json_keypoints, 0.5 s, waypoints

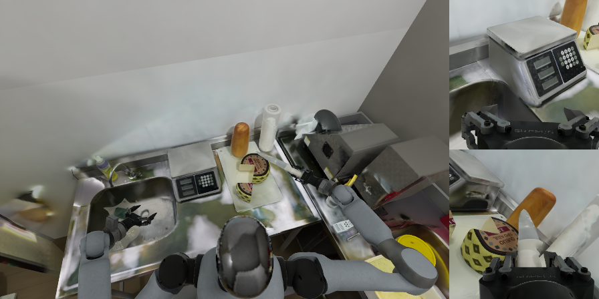R 545 -305 234, 71 64 -31, 68 -49 54, 42. L 298 458 215, 75 -33 -57, -38 -92 2, 102. Camera -118 32 1232, 63 4 -78, 3 -100 -2
{"right": {"points": [460.7, -381.2, 271.5, 524.3, -289.7, 217.3, 566.6, -320.3, 250.7]}, "left": {"points": [207.3, 496.8, 283.2, 274.6, 401.4, 216.2, 321.2, 513.9, 213.6]}}

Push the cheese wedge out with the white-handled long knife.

{"right": {"points": [394.0, -414.9, 121.4, 494.4, -359.1, 85.2, 502.8, -377.2, 86.2]}}
